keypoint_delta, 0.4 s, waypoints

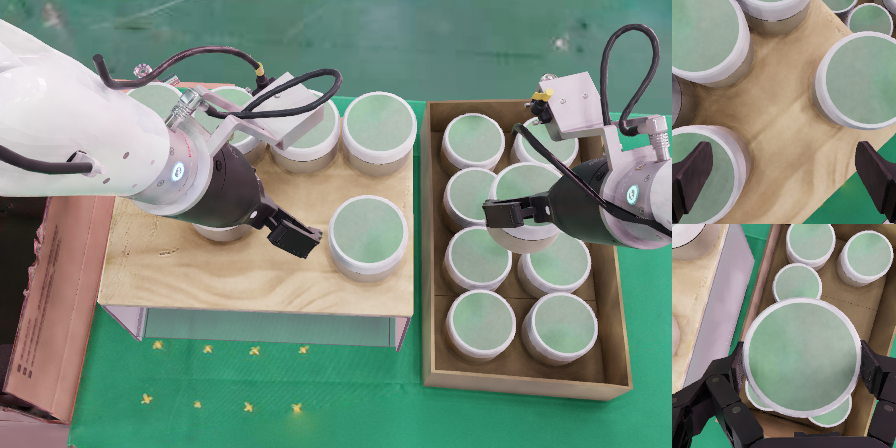R 207 710 328, -11 90 42, 97 0 25, 84. L -56 697 313, 29 92 28, 70 0 -71, 96. Camera 969, 0 92 39, 100 0 0

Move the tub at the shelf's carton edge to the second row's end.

R500500500513500503487500496 L571519470505497495518497506
